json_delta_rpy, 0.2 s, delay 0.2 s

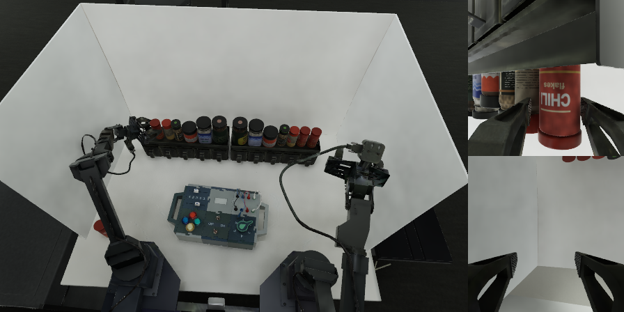R 273 -370 462, 92 -24 -31, 25 97 0, 66. L 571 338 160, 57 -69 -44, 77 63 1, 51. Camera -161 -48 1096, 54 3 -84, 5 -100 0

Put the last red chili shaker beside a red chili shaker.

{"right": {"grip": 1.00}, "left": {"position": {"x": -7.9, "y": 5.0, "z": 28.9}, "rotation": {"roll": 1.8, "pitch": 0.7, "yaw": -0.4}, "grip": 0.77}}
